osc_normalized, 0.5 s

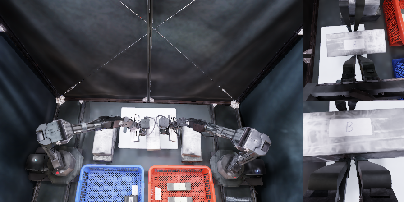R 181 -80 110, 1 61 -79, 100 -1 0, 0. L 172 17 105, 0 -60 -80, -100 -3 2, 0. Camera -211 -1 1255, 46 -2 -89, 1 -100 3

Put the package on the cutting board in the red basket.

[-0.360, -0.182, 0.213, -0.018, 0.005, 0.002, 1.00, -0.362, -0.173, 0.213, 0.000, 0.005, 0.001, 0.98]
